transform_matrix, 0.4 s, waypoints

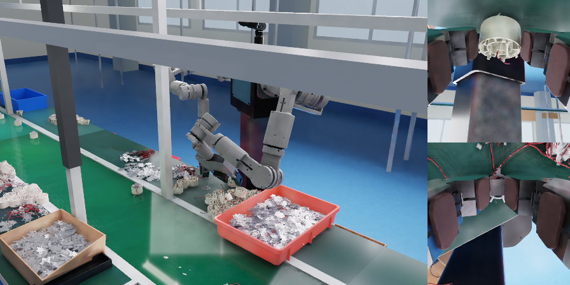R 248 -75 13, -1 -1 -100, -13 -99 1, 29. L 151 80 29, -58 -41 -70, 57 -82 0, 65. Camera 857 1739 889, -32 -88 -34, -94 34 0
right matrix: 0.992 -0.127 -0.007 0.248 -0.127 -0.992 -0.012 -0.075 -0.005 0.013 -1.000 0.013; gripper: 0.029
left matrix: 0.576 0.574 -0.582 0.151 0.402 -0.819 -0.409 0.080 -0.712 0.002 -0.702 0.029; gripper: 0.065

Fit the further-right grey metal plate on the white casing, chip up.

right matrix: 0.992 -0.129 -0.010 0.248 -0.129 -0.991 -0.015 -0.075 -0.008 0.016 -1.000 0.011; gripper: 0.025
left matrix: 0.577 0.573 -0.582 0.150 0.407 -0.819 -0.404 0.081 -0.708 -0.004 -0.706 0.028; gripper: 0.059
